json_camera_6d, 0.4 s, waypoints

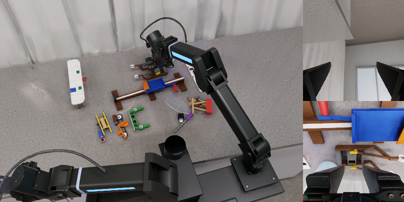R 26 -159 1367, -12 19 97, -95 27 -17, 39. L -400 277 867, -76 32 56, -3 85 -53, 85. Camera 1146, 0 -52 -85
{"right": {"position": [0.026, -0.159, 1.367], "rotation": [0.292, 0.945, -0.146, -0.948, 0.266, -0.172], "gripper": 0.039}, "left": {"position": [-0.400, 0.277, 0.867], "rotation": [0.649, 0.420, 0.634, -0.034, 0.849, -0.528], "gripper": 0.085}}

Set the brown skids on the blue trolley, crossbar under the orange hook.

{"right": {"position": [0.025, -0.146, 1.407], "rotation": [0.286, 0.945, -0.160, -0.951, 0.259, -0.167], "gripper": 0.039}, "left": {"position": [-0.400, 0.277, 0.867], "rotation": [0.648, 0.421, 0.634, -0.035, 0.849, -0.528], "gripper": 0.085}}
